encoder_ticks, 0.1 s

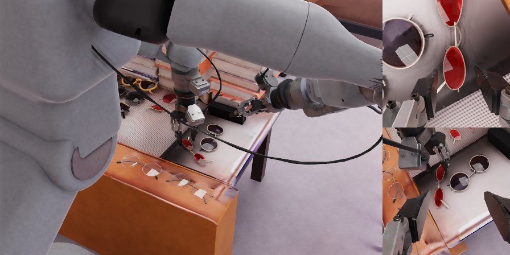R joints -3 26 -66 89 60 -9 -36, 431 -151 183, 15 71 -69, 88 -41 -23, 60. L joints 9 -75 62 -69 15 30 62, 421 13 19, -1 0 -100, -90 44 0, 39. Camera -392 -536 864, 65 43 -63, 55 -83 1
2016,2346,1298,3061,2728,1944,1635,60,2152,1199,2755,1267,2215,2384,2754,39

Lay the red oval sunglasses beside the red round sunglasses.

2016,2346,1298,3061,2728,1944,1635,60,2159,1194,2753,1280,2216,2377,2748,37
